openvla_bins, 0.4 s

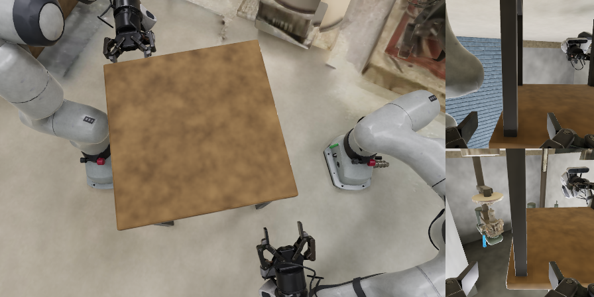R 156 200 757, -16 -99 -6, -98 16 -6, 88. L -269 -242 852, 17 94 -30, 99 -16 4, 87. Camera 1127, 0 -28 -96

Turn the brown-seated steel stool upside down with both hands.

128 127 128 128 128 128 255 128 128 128 128 128 128 254
